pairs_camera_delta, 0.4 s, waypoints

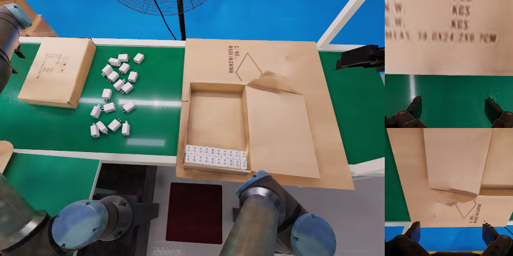R 374 -141 425, 2 -13 99, -100 -5 2, 88. L -813 -294 879, -15 37 92, -3 93 -37, 88. Camera 778, -2 -37 -93

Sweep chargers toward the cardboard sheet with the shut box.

L: position x=+4 y=+19 z=+46 rotation rx=+0.6 ry=-0.3 rz=+0.8
